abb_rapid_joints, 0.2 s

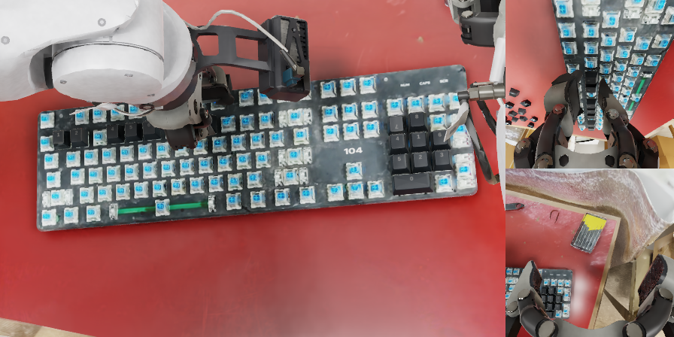R joints -88 -79 92 -126 -77 -3 63, 463 -242 194, 81 12 -57, 16 -99 2, 121. L joints 7 -72 15 -86 22 -9 -66, 384 52 55, 7 1 -100, -99 -13 -7, 18. Camera 112 -205 848, 26 24 -94, 10 -97 -22
T_ROB_R: MoveAbsJ [-88.0,-78.6,91.8,-125.6,-77.4,-3.2,63.3], vmax, fine, tool0;
T_ROB_R: g_MoveTo 120.6;
T_ROB_L: MoveAbsJ [6.7,-71.9,15.3,-86.0,22.0,-8.6,-66.4], vmax, fine, tool0;
T_ROB_L: g_MoveTo 17.7;

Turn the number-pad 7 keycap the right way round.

T_ROB_L: MoveAbsJ [7.7,-71.6,13.8,-85.7,19.4,-1.1,-67.6], vmax, fine, tool0;
T_ROB_L: g_MoveTo 17.1;
